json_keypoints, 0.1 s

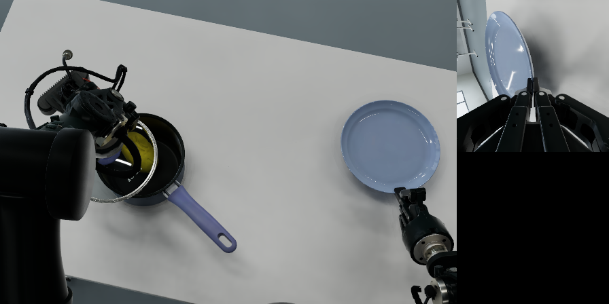R 457 -222 49, 74 23 -63, -60 -18 -78, 4. L 395 323 167, 11 17 -98, 83 -56 0, 62. Camera 78 39 1182, 33 7 -94, 20 -98 0
{"right": {"points": [367.2, -249.3, 124.3, 463.8, -219.3, 58.7, 449.2, -223.8, 39.6]}, "left": {"points": [381.1, 302.4, 284.9, 428.3, 299.6, 167.3, 360.9, 345.6, 167.4]}}

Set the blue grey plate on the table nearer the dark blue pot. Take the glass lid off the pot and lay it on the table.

{"right": {"points": [355.9, -243.6, 124.3, 449.7, -208.9, 57.2, 438.0, -213.2, 41.6]}, "left": {"points": [371.0, 318.8, 286.0, 401.7, 327.0, 168.5, 368.0, 349.8, 168.4]}}
